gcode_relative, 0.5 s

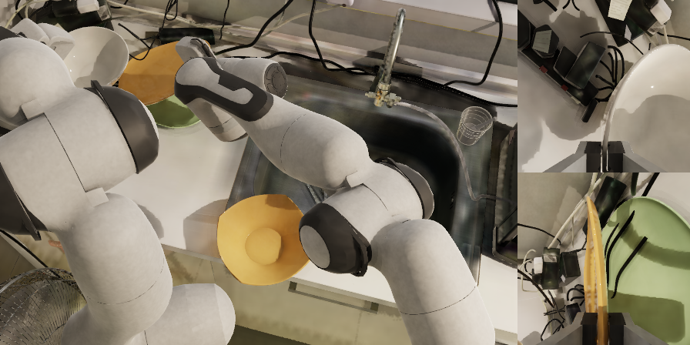R 590 388 336, 29 74 -60, -24 -55 -80, 8. L 447 629 431, 41 -26 -88, 74 -46 48, 4. Camera -144 44 1415, 44 11 -89, 25 -97 0

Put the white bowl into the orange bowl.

T1 G91 G1 X-0.2 Y0.1 Z-10.5 A0.1 B0.1 C0.1 S0.0
T2 G91 G1 X-0.2 Y-0.4 Z0.3 A0.0 B0.0 C0.0 S0.0
